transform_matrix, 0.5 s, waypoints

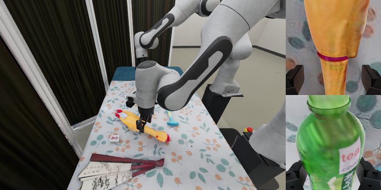R 607 -287 87, -14 35 -93, -96 -28 5, 56. L 586 188 58, 0 1 -100, -46 -89 -1, 66. Camera 580 596 550, 4 -81 -59, -100 -5 0
right matrix: 0.240 -0.960 -0.145 0.607 -0.896 -0.276 0.348 -0.287 -0.375 0.046 -0.926 0.087; gripper: 0.056
left matrix: 0.886 -0.464 0.002 0.586 -0.464 -0.886 0.008 0.188 -0.002 -0.008 -1.000 0.058; gripper: 0.066

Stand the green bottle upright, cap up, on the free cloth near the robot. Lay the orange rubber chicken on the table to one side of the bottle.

right matrix: 0.240 -0.960 -0.146 0.607 -0.896 -0.277 0.348 -0.287 -0.375 0.047 -0.926 0.087; gripper: 0.017
left matrix: 0.886 -0.464 0.007 0.587 -0.464 -0.886 0.005 0.188 0.004 -0.008 -1.000 0.032
